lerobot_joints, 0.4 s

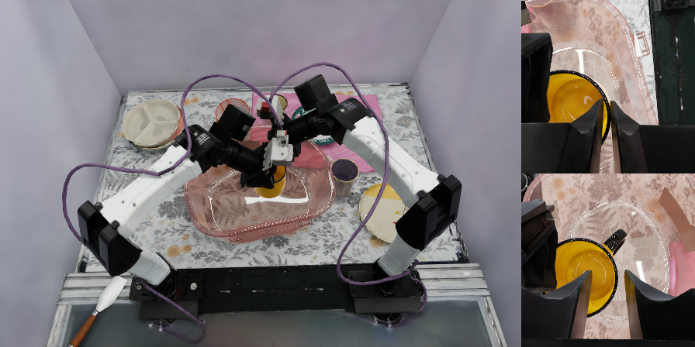R joints 35 94 97 -51 -41 -28, 271 6 278, 4 82 -58, 99 -12 -11, 32. L joints -44 85 87 -56 37 38, 195 3 260, -6 -76 -65, -100 7 1, 6. Camera -208 18 982, 51 1 -86, -1 -100 -2
{"right_j1.pos": 35.0, "right_j2.pos": 94.4, "right_j3.pos": 96.5, "right_j4.pos": -51.2, "right_j5.pos": -41.0, "right_j6.pos": -28.1, "right_grip.pos": 35, "left_j1.pos": -43.6, "left_j2.pos": 84.8, "left_j3.pos": 86.5, "left_j4.pos": -55.8, "left_j5.pos": 37.2, "left_j6.pos": 38.1, "left_grip.pos": 7}

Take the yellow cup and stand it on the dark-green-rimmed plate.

{"right_j1.pos": 35.8, "right_j2.pos": 95.0, "right_j3.pos": 93.9, "right_j4.pos": -47.3, "right_j5.pos": -38.2, "right_j6.pos": -27.5, "right_grip.pos": 35, "left_j1.pos": -43.5, "left_j2.pos": 84.7, "left_j3.pos": 86.9, "left_j4.pos": -55.1, "left_j5.pos": 37.5, "left_j6.pos": 38.3, "left_grip.pos": 0}
